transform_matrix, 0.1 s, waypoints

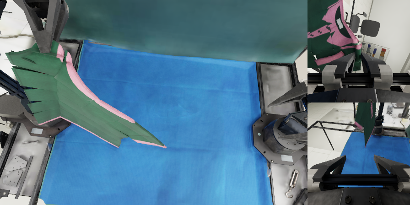R -78 -249 413, -19 91 -36, 98 21 1, 68. L -69 197 595, -87 -26 -42, -37 -22 90, 11. Camera -258 20 852, 40 3 -92, 11 -99 2
right matrix: -0.086 0.978 -0.191 -0.078 0.348 0.209 0.914 -0.249 0.934 0.012 -0.358 0.413; gripper: 0.068
left matrix: 0.324 -0.375 -0.869 -0.069 -0.942 -0.216 -0.258 0.197 -0.091 0.902 -0.423 0.595; gripper: 0.011

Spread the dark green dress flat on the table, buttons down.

right matrix: -0.087 0.978 -0.187 -0.088 0.348 0.206 0.914 -0.222 0.933 0.014 -0.359 0.420
left matrix: 0.322 -0.374 -0.869 -0.069 -0.942 -0.216 -0.256 0.197 -0.092 0.902 -0.422 0.595; gripper: 0.000
